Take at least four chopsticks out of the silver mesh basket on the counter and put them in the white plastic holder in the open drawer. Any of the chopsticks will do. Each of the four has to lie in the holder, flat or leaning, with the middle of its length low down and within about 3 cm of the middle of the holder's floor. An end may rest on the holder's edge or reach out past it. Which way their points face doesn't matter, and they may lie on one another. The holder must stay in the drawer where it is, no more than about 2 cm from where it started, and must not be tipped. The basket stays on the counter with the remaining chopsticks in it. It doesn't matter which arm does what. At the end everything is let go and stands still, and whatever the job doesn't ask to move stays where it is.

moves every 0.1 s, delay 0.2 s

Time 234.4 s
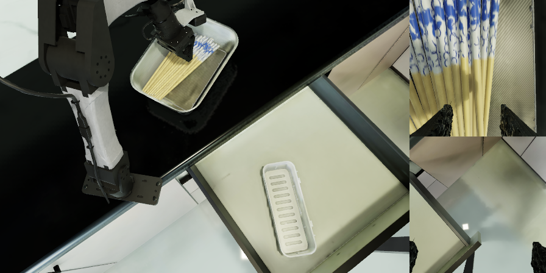C570 R651605316507589546599500483094 L472666369522597490571477434040

L498500497
L499500498
hold
hold
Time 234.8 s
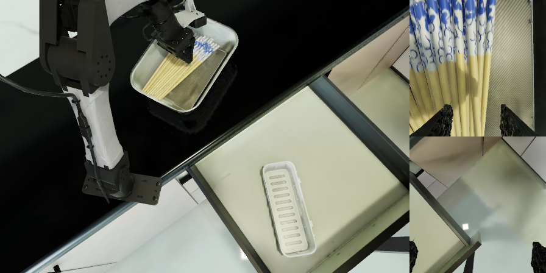C570 R651605316507589546599500483094 L472666368522597488571476434040

hold
L499502497
L500503495
L500504493
L500506492500501500500
L499507493
L500505496
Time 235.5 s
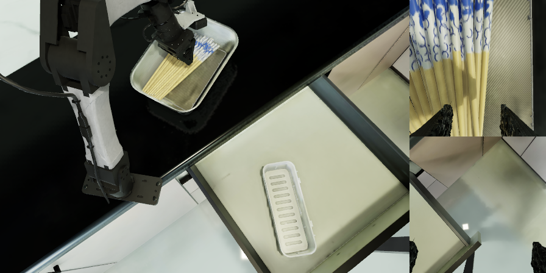C570 R651605316507589546599500483094 L472668366521597486571475434040

L500506498503500499500
L501506501504500499500
L501505502504500499500
L501505503504500499500
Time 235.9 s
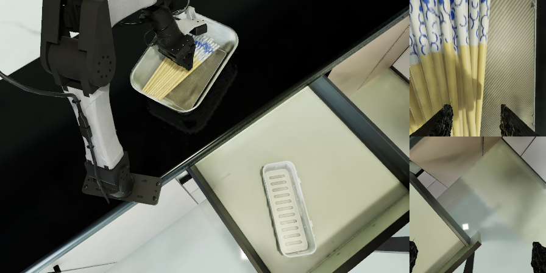C570 R651605316507589546599500483094 L471670364520597485571475434040

L501507503504500499500
L500508502503500499500
L500509501503500499500
L500510502503500499500
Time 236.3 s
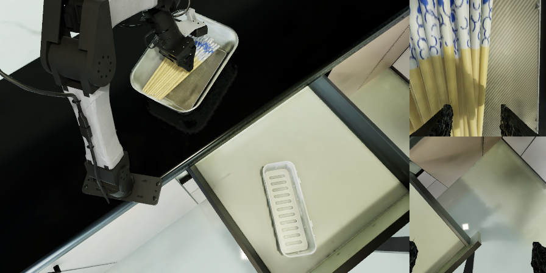C570 R651605316507589546599500483094 L472672365521597486571475434040

L500511501
L500511502
L500512502
L500500500500500500500
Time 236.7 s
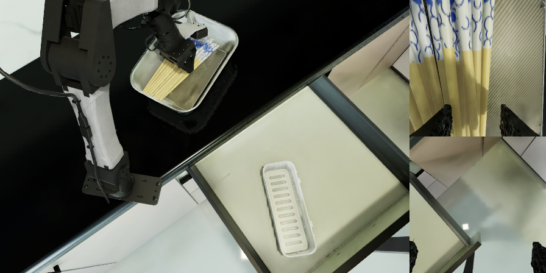C570 R651605316507589546599500483094 L472673364521597486571475434040

L500500500
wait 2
L503501499
L506502496
L509501493
L510502491
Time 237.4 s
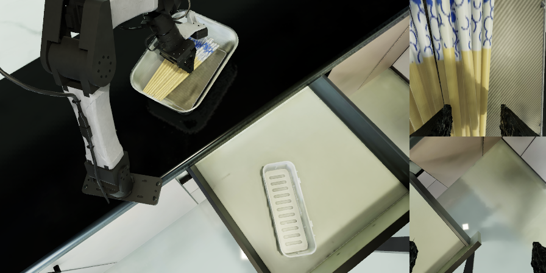C570 R651605316507589546599500483094 L472673364521597486570475433040

L510501490
L509501489
L505497491
L502494493
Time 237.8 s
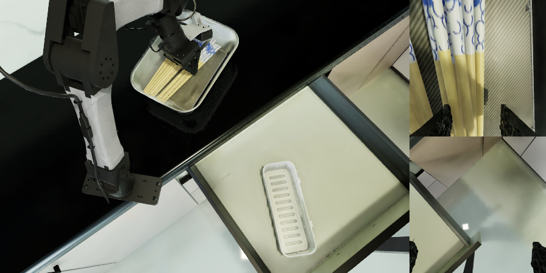C570 R651605316507589546599500483094 L475673363520597485569475432040

L500492496506498504506
L498490497511498509506
L496491500516498514508
L492492506520498517500
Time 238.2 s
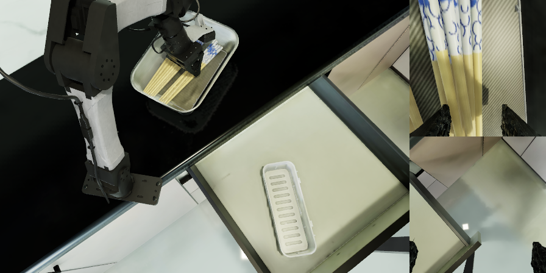C570 R651605316507589546599500483094 L477673360518597486570477432045

L490494512518497513500
L489494513514496508500
L489494513511496505500
L491493511509496503500
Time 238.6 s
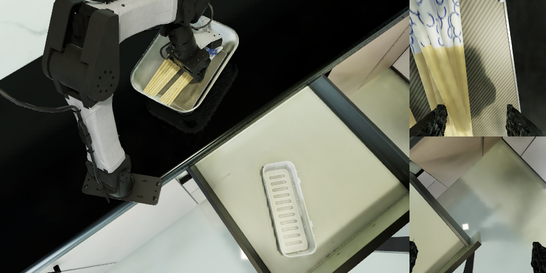C570 R651605316507589546599500483094 L478672359506600495570492429050

L492493509508497502500
L493493508508497501500
L495493507506498501500
L497495506504498500500
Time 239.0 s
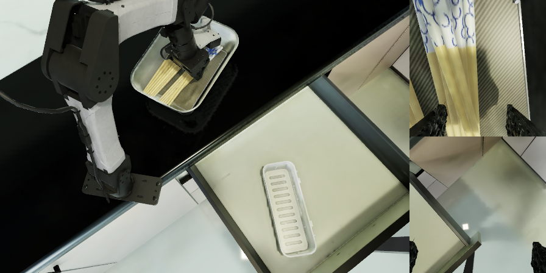C570 R651605316507589546599500483094 L476672360504600499571496430050

L499498504
hold
hold
hold
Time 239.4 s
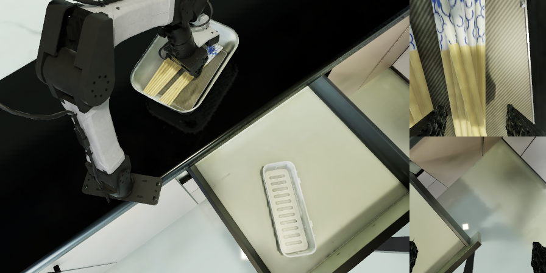C570 R651605316507589546599500483094 L476671361504600502572499431050

L498502502500499500500
L497504504501497500500
L497504505501496500500
L497507505501496500495
L497508505500496500495
L497508503500497500500
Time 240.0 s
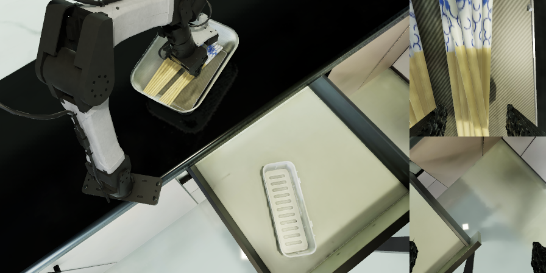C570 R651605316507589546599500483094 L475671362504600504574500432048

L498510502
L498513500
L499513500
L499514499
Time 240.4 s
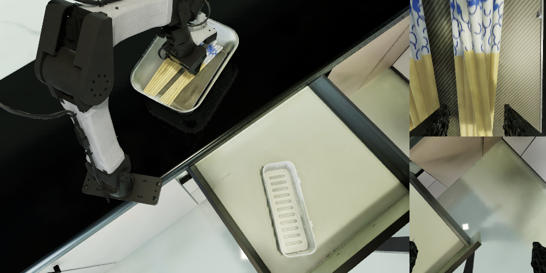C570 R651605316507589546599500483094 L475672363505600505575500434045

L499516499
L498515499
L498516499
L499518499
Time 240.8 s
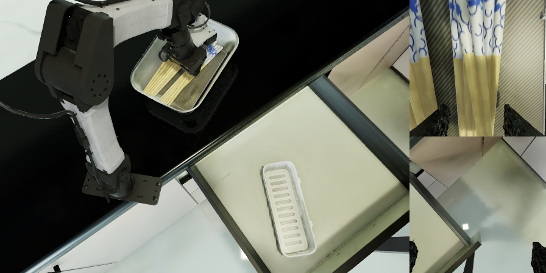C570 R651605316507589546599500483094 L475673363505600506575500434045

L498518499497500502500
L498520498497500502500
L498521498496500502500
L498521497496500502500
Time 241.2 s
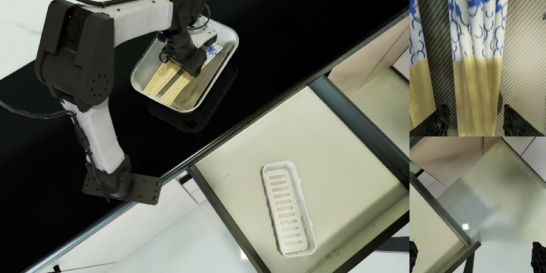C570 R651605316507589546599500483094 L475674364505600507575501434045

L498523497496500502500
L498523497496500502500
L498522497496500502500
L500500500500500500500
